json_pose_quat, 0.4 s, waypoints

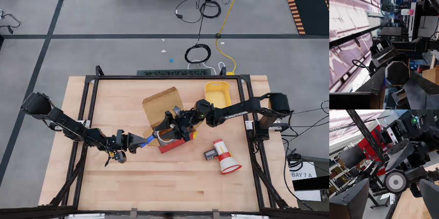R -58 28 263, -45 89 9, 71 41 -58, 57. L -94 89 256, 0 -99 17, -1 -17 -99, 18. Camera -299 -2 1032, 41 2 -91, 0 -100 -2
{"right": {"position": [-0.058, 0.028, 0.263], "rotation": [0.715, -0.514, -0.439, -0.178], "gripper": 0.057}, "left": {"position": [-0.094, 0.089, 0.256], "rotation": [0.005, 0.003, -0.645, 0.764], "gripper": 0.018}}

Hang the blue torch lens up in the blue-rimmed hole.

{"right": {"position": [-0.062, 0.037, 0.264], "rotation": [0.717, -0.514, -0.437, -0.177]}, "left": {"position": [-0.094, 0.090, 0.256], "gripper": 0.000}}
